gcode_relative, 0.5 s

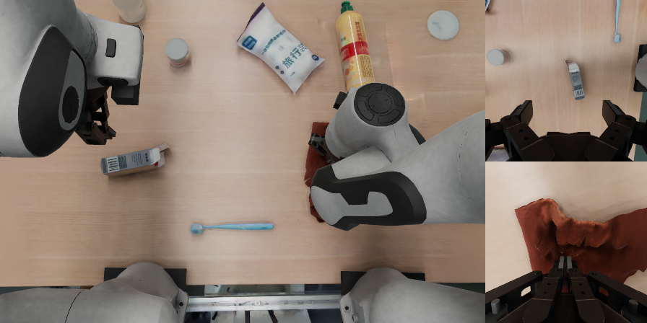R 301 -146 38, -3 -1 -100, -36 -93 2, 1. L 322 248 310, -1 1 -100, -100 1 1, 85. Camera 124 38 905, 19 1 -98, 2 -100 -1

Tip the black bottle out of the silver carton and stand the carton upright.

T1 G91 G1 X0.6 Y5.1 Z52.6 A0.9 B0.2 C-0.9 S0.0
T2 G91 G1 X-1.0 Y7.3 Z-62.7 A5.9 B-0.4 C4.3 S53.0
